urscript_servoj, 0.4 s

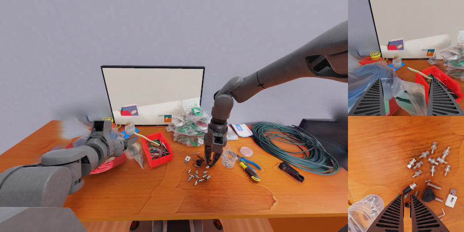R joints 25 -27 -143 -82 1 31 44, 256 -170 20, 0 0 -100, 21 98 0, 17. L joints 104 1 -5 -160 -3 79 -3, 252 247 171, 88 -1 -48, 0 -100 1, 119. Base. Camera -240 24 575, 86 -1 -50, -1 -100 1
servoj([0.4352, -0.4651, -2.4948, -1.4277, 0.0241, 0.5475, 0.7663]) # right
rq_move(219) # right
servoj([1.8097, 0.0194, -0.0947, -2.7978, -0.0605, 1.3860, -0.0460]) # left
rq_move(2) # left
set_base([0.000, 0.000, 0.0000])

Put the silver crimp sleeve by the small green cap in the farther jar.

servoj([0.4252, -0.4616, -2.4948, -1.4216, 0.0191, 0.5429, 0.7606]) # right
rq_move(217) # right
